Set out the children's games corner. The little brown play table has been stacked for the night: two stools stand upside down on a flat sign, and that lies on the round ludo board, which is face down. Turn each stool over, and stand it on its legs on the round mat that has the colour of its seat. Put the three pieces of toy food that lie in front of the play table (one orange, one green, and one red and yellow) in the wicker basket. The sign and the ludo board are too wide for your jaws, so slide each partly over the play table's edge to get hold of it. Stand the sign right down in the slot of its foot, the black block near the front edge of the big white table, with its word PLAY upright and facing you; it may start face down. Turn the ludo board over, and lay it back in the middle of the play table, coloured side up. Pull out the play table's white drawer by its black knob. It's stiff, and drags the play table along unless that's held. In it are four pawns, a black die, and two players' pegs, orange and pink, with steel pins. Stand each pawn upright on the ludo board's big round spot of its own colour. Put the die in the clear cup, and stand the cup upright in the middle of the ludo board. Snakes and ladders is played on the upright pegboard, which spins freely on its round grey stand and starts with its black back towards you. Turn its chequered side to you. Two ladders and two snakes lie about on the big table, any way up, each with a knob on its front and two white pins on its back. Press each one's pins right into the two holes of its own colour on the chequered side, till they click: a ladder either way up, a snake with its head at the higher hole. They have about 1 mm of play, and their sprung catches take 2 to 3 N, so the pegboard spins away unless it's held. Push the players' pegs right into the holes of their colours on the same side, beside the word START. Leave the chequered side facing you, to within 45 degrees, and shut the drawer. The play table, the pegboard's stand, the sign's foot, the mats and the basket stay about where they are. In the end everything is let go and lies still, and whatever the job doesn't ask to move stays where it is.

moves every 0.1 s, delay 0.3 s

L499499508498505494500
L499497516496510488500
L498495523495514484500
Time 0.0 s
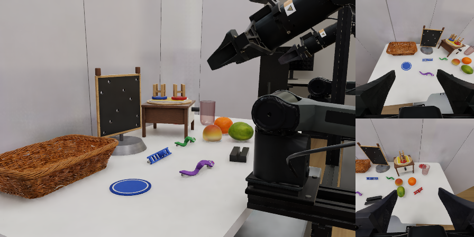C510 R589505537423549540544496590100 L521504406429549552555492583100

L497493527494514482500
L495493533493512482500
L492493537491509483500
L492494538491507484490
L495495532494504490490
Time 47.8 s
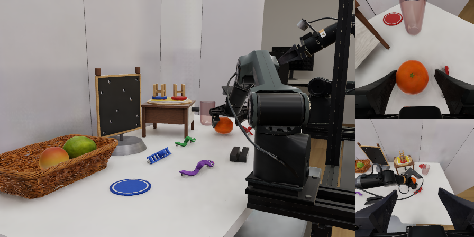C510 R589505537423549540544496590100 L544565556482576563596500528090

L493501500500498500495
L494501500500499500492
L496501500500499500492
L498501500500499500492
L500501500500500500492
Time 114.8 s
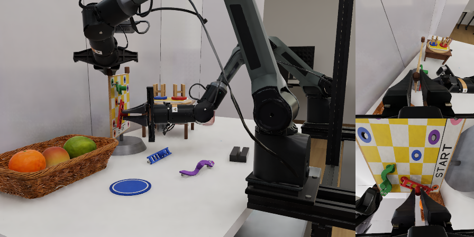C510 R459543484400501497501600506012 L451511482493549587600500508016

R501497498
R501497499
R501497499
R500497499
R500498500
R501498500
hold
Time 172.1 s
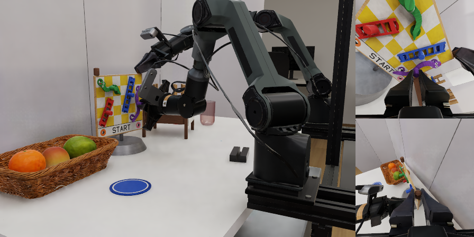C510 R466512516425549456449500586016 L469539506432509573535417543012

hold
hold
hold
hold
L500500501
L499500502
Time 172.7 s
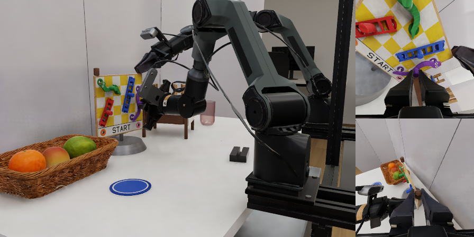C510 R466512516425549456449500586016 L469538507433509574536417543012

L498500502
L498500502
L498501502
L498501502
L497501502
L497501502
L498501501
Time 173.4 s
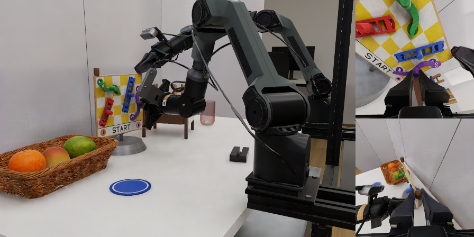C510 R466512516425549456449500586016 L469538508433508574536417542012

hold
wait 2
L496500502
L494500504
L493499505
L492500506
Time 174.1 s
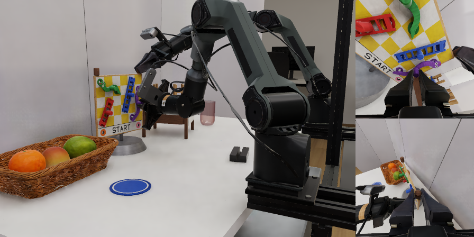C510 R466512516425549456449500586016 L469538508433509574536417542012

L495500504
L497499502
L497500502
L497500502
L497500502
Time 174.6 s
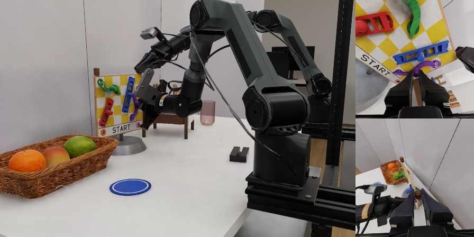C510 R466512516424549456450500586016 L467539510433509574536417543012

L497500501
L497500502
L497500502
L497500501
L497499501
L497500502
L497500501
L497500501
L497499502501500501515
L497500501500500500515
L497500501500499500511
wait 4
